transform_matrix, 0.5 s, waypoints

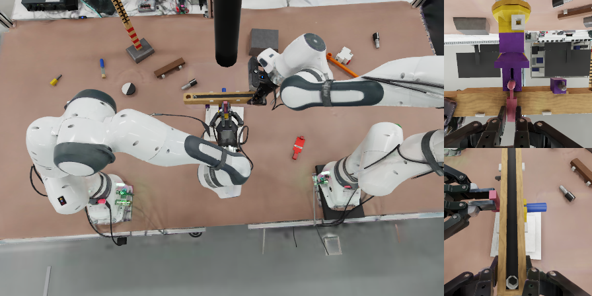R 295 -127 278, 2 41 -91, 100 -3 1, 34. L 258 -25 289, 100 -2 1, 2 100 1, 13. Camera -177 11 1164, 29 -1 -96, -6 -100 0
right matrix: 0.020 1.000 0.017 0.295 0.911 -0.025 0.412 -0.127 0.412 0.007 -0.911 0.278; gripper: 0.034
left matrix: 0.009 0.020 1.000 0.258 0.007 1.000 -0.020 -0.025 -1.000 0.007 0.009 0.289; gripper: 0.013

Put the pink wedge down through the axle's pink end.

right matrix: 0.022 1.000 0.018 0.294 0.911 -0.028 0.412 -0.127 0.412 0.007 -0.911 0.278; gripper: 0.000
left matrix: 0.010 0.025 1.000 0.257 0.011 1.000 -0.025 -0.024 -1.000 0.011 0.010 0.271; gripper: 0.000
